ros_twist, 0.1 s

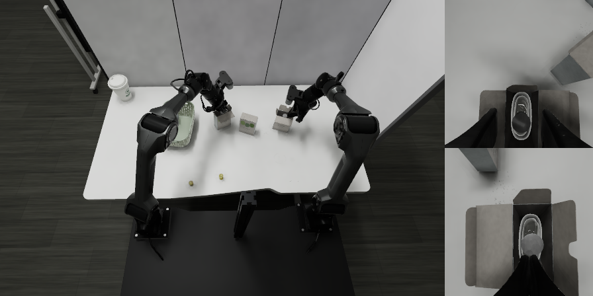R 405 -261 120, 15 38 -91, 94 -34 1, 0. L 451 28 140, 22 -40 -89, -89 -45 -1, 36. Camera -197 49 934, 48 -1 -88, -3 -100 -1

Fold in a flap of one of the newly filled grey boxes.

right_twist: {linear: {x: 0.002, y: -0.001, z: 0.017}, angular: {x: 0.00, y: 0.00, z: 0.00}}
right_gripper: {position: 0.000}
left_twist: {linear: {x: 0.000, y: 0.000, z: 0.000}, angular: {x: 0.00, y: 0.00, z: 0.00}}
left_gripper: {position: 0.035}
